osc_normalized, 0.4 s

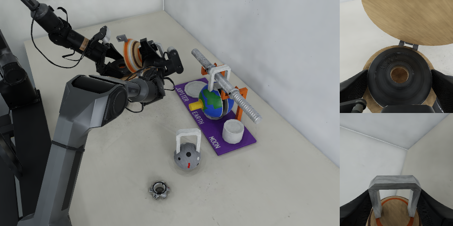R 430 180 157, 43 90 -8, 24 -20 -95, 62. L 329 266 80, 71 -28 -65, -37 -93 0, 94. Camera 126 -558 669, 31 64 -71, 89 -45 -1

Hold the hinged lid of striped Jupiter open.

[0.000, 0.000, 0.000, 0.000, 0.000, 0.000, 0.57, -0.004, -0.004, -0.006, 0.000, 0.000, 0.000, -0.06]
